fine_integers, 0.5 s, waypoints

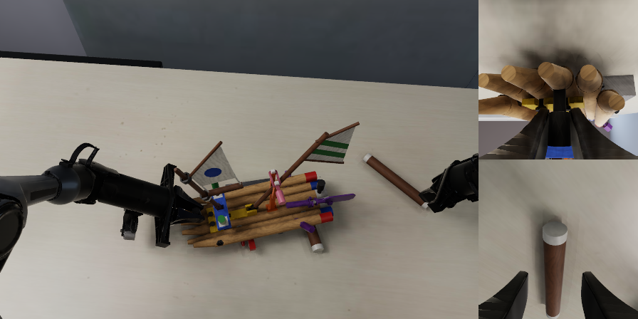R 399 -386 65, 23 25 -94, -73 68 0, 40. L 301 89 56, 10 -79 -60, 99 13 1, 16. Camera -8 -31 734, 55 6 -83, 10 -99 0
39920,-38562,6500,-11209,25798,2022,4003,30142,8920,5650,15435,17491,-7641,1568

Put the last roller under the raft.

40414,-37904,1141,-11381,25726,1821,4068,30140,8907,5655,15422,17491,-7661,0
